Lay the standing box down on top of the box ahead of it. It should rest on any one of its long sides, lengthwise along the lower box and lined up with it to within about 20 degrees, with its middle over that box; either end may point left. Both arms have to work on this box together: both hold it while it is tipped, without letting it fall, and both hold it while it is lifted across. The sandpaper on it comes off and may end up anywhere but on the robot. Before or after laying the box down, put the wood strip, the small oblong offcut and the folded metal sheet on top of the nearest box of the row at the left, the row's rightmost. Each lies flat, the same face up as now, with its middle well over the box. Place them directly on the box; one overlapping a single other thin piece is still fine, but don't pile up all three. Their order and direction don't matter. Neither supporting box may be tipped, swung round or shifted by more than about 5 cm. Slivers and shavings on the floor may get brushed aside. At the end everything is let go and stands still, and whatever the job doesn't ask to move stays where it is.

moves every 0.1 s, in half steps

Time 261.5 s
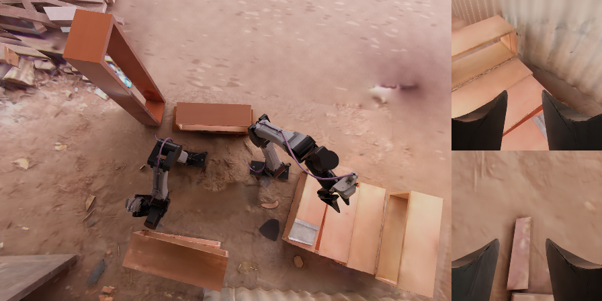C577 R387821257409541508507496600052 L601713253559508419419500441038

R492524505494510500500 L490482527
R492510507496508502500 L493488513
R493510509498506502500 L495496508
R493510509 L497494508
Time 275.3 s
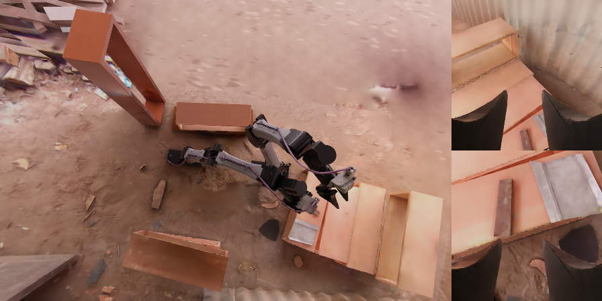C577 R580775254566556451439504421047 L600711255559506419419499441038

R348540499543500515508
R351546513545500513510
R351540519543502509506
R349534521540506505508
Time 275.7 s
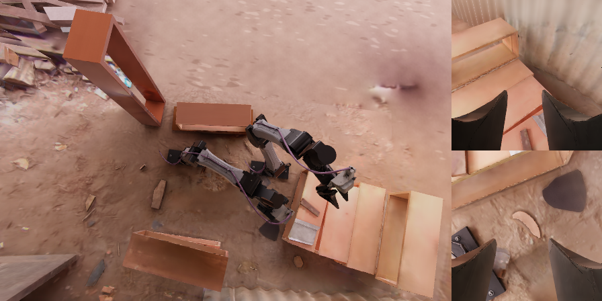C577 R554781254560571463436514425059 L600711255559506419419499441038

R349532523538510503505
R347536523534514503507
R349538523532516502505
R349542523530520500508
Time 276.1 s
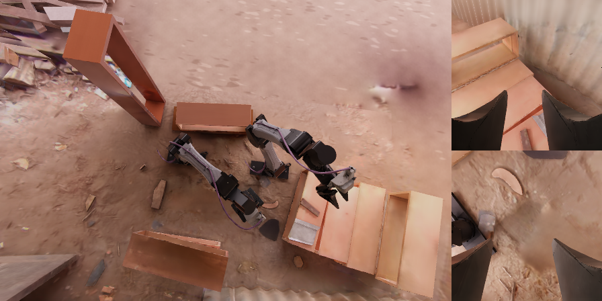C577 R527785257555578470429524434068 L600711255559506419419499441038

R349544521528522500506
R349548521524524498509
R351550519518526497506
R351552519512528497500
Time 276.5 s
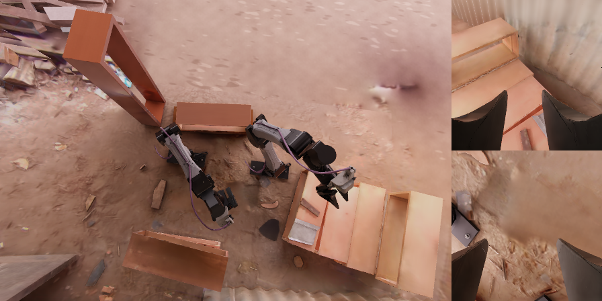C577 R501790259551580468419531450077 L600711255559506419419499441038

R353554519508528497500
R353558517504530498500
R355562513500532498500
R357564513494532500500
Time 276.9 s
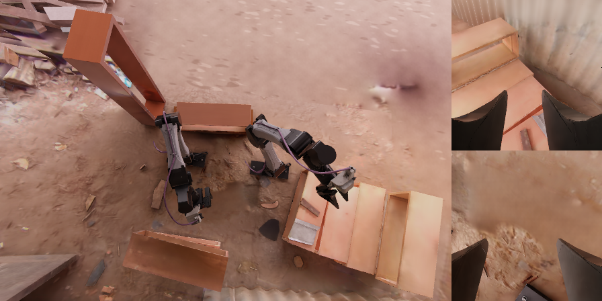C577 R474797260543579456410532471077 L600711255559506419419499441038

R358562509488532503500
R359562513482532507500
R359562515481530509500
R361560524479528516500
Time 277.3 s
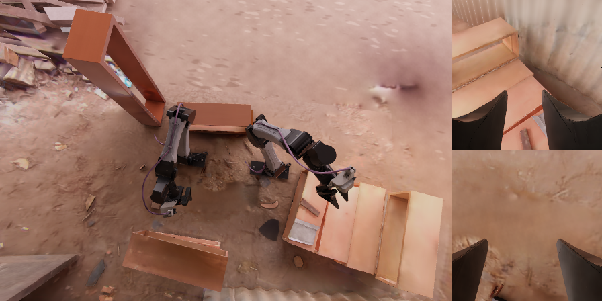C577 R448805260525573437404526492077 L600711255559506419419499441038

R366560528479526518500
R376558537482524521500
R385560543484522523500
R403562547488518523500
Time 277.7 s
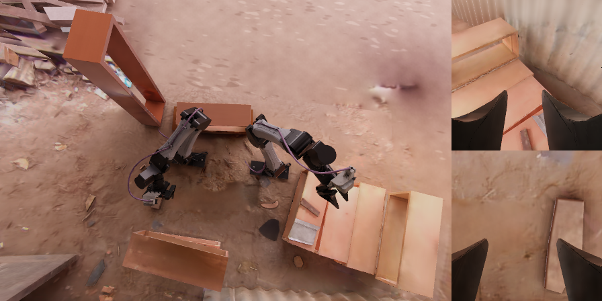C577 R423812265500566425401512511077 L600711255559506419419499441038

R418562550490516523500
R445568542495508516500
R466570535497504510500
R494556523
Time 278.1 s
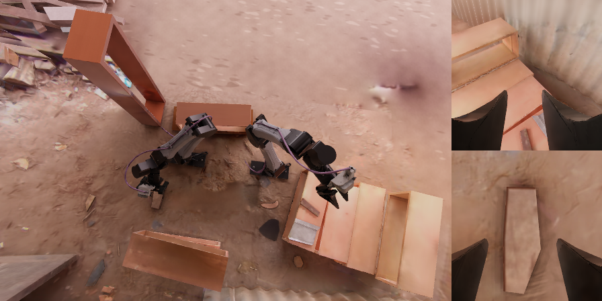C577 R411819271484561422402499519077 L600711255559506419419499441038

R509540515502496496500
R513526507502496494500
R510522505502498494500
R511522507501500492500
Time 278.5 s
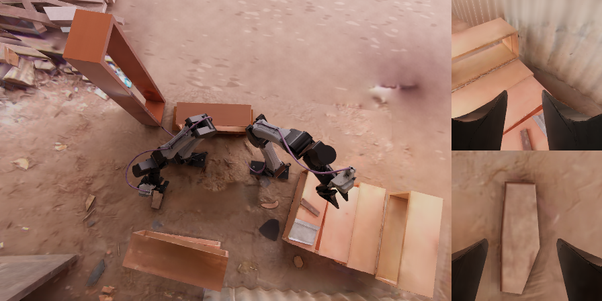C577 R412821271485561422402499518077 L600711255559506419419499441038

R511524507501500492500
R508518505502500494500
R506510502
R502504502
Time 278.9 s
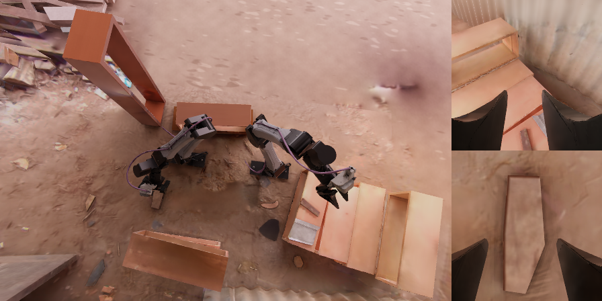C577 R413823272487561422402501518077 L600711255559506419419499441038

hold
hold
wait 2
R498514494
R495526486
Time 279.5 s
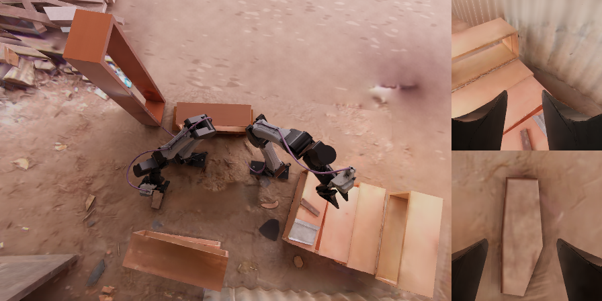C577 R411823271485560421402499518077 L600711255559506419419499441038

R499536490
R506544498504500494500
R506540504506502494500
R504530502
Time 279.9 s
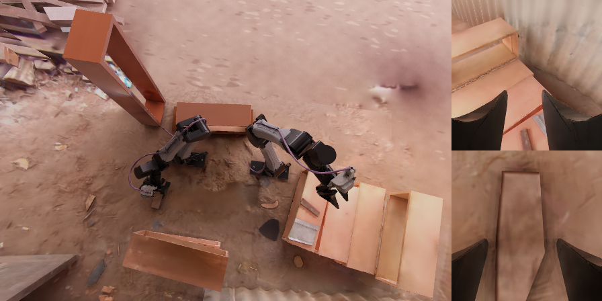C577 R412830271487561422401501517077 L600711255559506419419499441038

R504520500502502498491
R502516500502502498491
R502508500502502498460
R504508502504502496460
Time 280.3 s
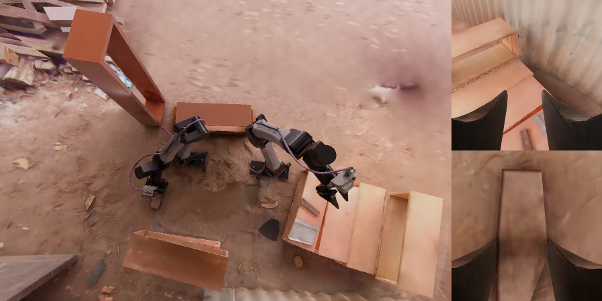C577 R411832270487560421401501517054 L600711255559506419419499441038

R506508504504502498460
R506508504504502498460
R506508504504502496460
R504496504
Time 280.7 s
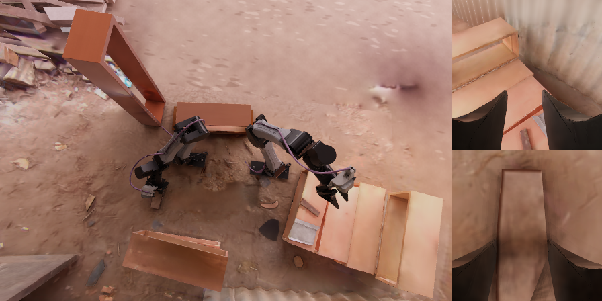C577 R411832270487560421401501517054 L600711255559506419419499441038

R504484504
R502466500
R496450496
R485438491498502506490
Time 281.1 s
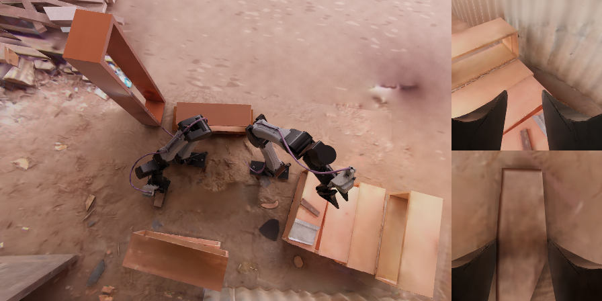C577 R415830273491564424402506517054 L600711255559506419419499441038

R477428486495502510490
R475438484493502513490
R477454486493500511490
R481466487495500508490
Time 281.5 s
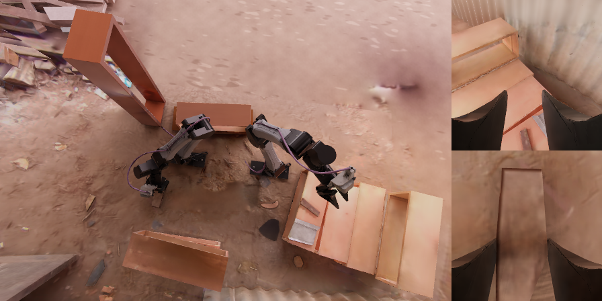C577 R414826272490564424402505518054 L600711255559506419419499441038

R483470489497500508490
R483470489495500508490
R481470489495500508490
R485474491496500506490
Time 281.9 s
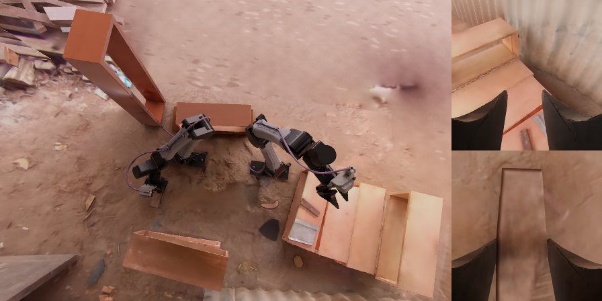C577 R413823271488563423402503518054 L600711255559506419419499441038

R492484495
R496492498
hold
hold
R515472485500492500490
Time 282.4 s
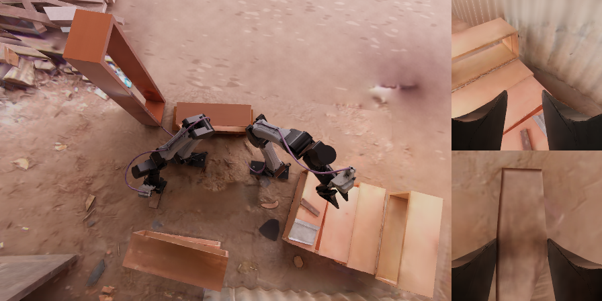C577 R412822271488562423401503517054 L600711255559506419419499441038

R530446474500484500490
R557424454498472500490
R576420446498466498490
R602424448500458496490
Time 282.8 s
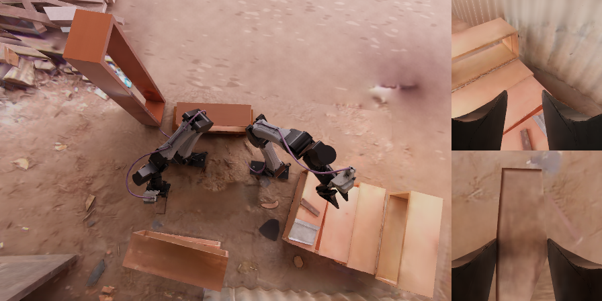C577 R424810263504562422400503497054 L600711255559506419419499441038

R615428451502456494490
R625430461504454496490
R630432468504454496490
R633438480506454496490
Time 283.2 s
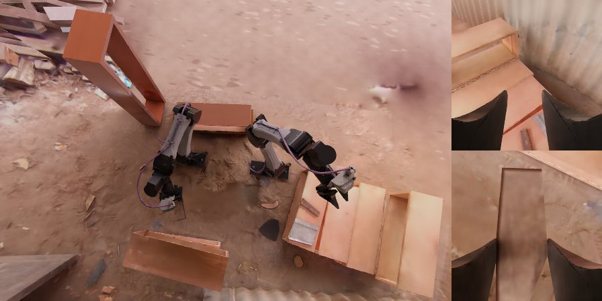C577 R447796257531562428407505464054 L600711255559506419419499441038

R633442486508454495490
R638446492510452497490
R640448496510452499490
R642454499508454501490
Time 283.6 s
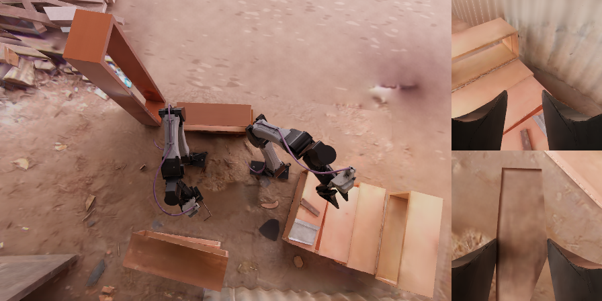C577 R473785256553564445424507435054 L600711255559506419419499441038

R642458499508456503490
R645468503508460505490
R645474503506464506490
R647480507504468506490
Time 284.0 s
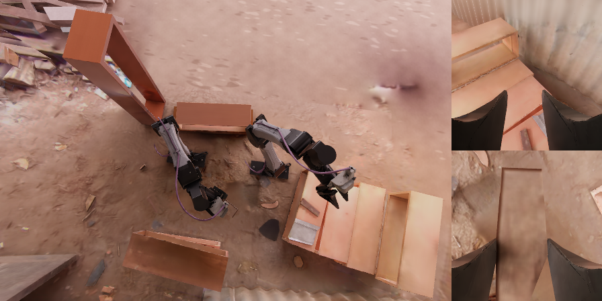C577 R500778257566566464446508416054 L600711255559506419419499441038

R647484507503470508490
R649492509500474506490
R649498511498478506490
R651502513498484504490
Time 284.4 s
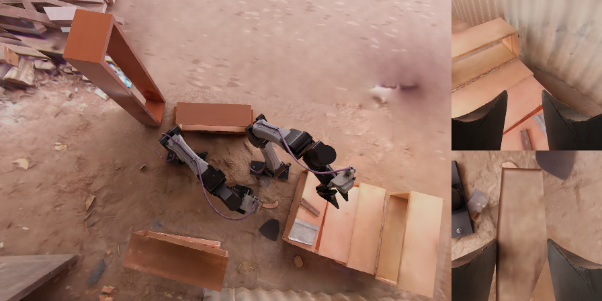C577 R527775261570568478464506407054 L600711255559506419419499441038

R654502515496486502490
R654504517494492500490
R652508521494496500490
R652510523494500496490
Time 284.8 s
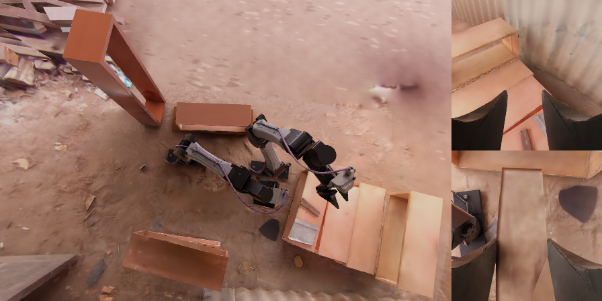C577 R555774267573566483475503403054 L600711255559506419419499441038

R652512523494504494490
R650518525493508492490
R648522527493512490490
R642530527495516488490
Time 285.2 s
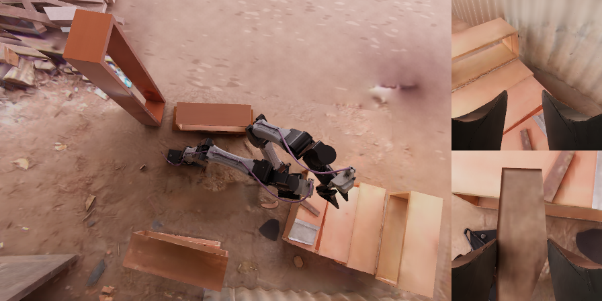C577 R581775274578560482477501403054 L600711255559506419419499441038

R638536528495518488490
R623550515497518488490
R613564504499518490490
R571572489500516496490
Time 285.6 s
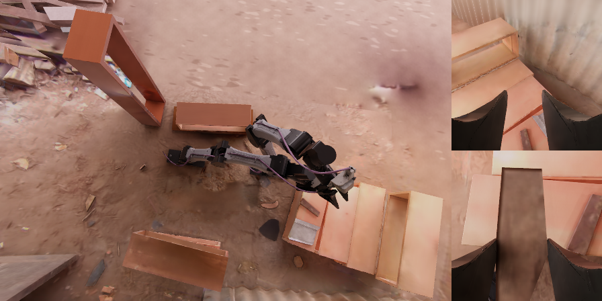C577 R602781279582553478473501404054 L600711255559506419419499441038

R541574481500514500490
R519562481500510502490
R511562485500508506490
R505570488503506510490
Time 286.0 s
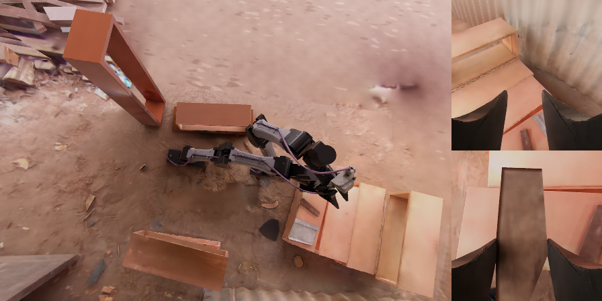C577 R607783278583550475471501404054 L600711255559506419419499441038

R505570490503506510490
R501566490503506510490
R499560490503506510490
R499556490501506510490
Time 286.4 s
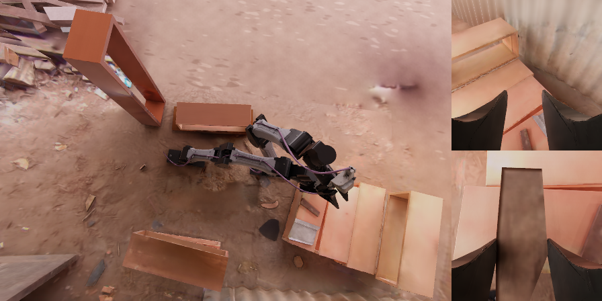C577 R607786278583551475470501404054 L600711255559506419419499441038

R499550490501506510490
R499550490501506510490
R499550492501504508490
R499542492501504508490
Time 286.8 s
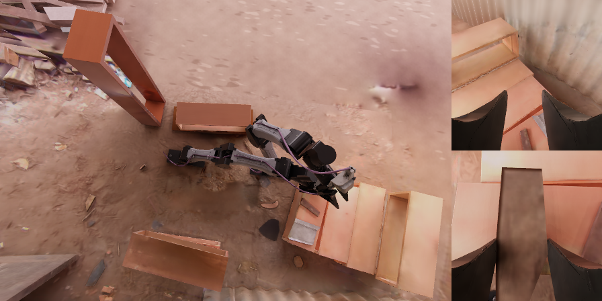C577 R607789277581552474469501405054 L600711255559506419419499441038

R498528496500502506490
R498512496
hold
hold
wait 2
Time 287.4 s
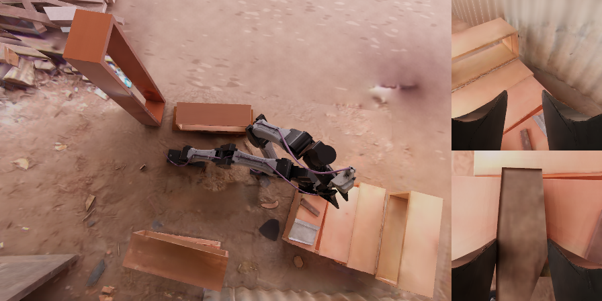C577 R607793277580554474468500405054 L600711255559506419419499441038

hold
R500494500
R500494502
R500494502
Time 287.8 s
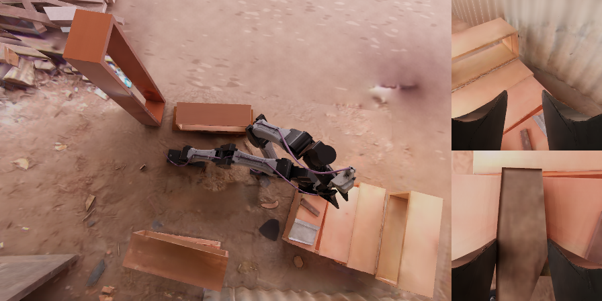C577 R607793277580555474468500405054 L600711255559506419419499441038

R500492500
R500492500
R500494500
R500494500
R500494502
R500494502
R500494500
R500494500
R500494500500500498519
R500494500500500498519
R500494500500500498517
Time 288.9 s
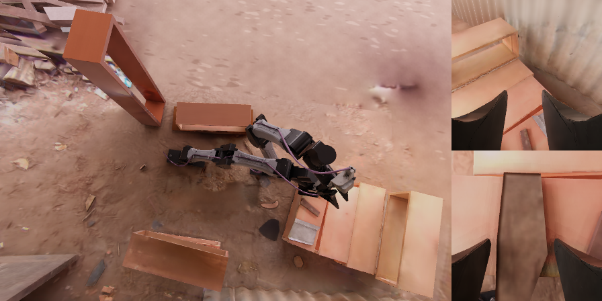C577 R607793277580554474468500405071 L600711255559506419419499441038

R498496500
R500494500
R498494502
R500490502
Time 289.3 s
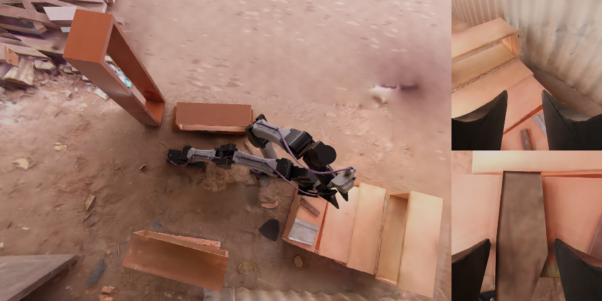C577 R607793277580554474468500405072 L600711255559506419419499441038

R496482502
R494472502
R488456503
R486438503
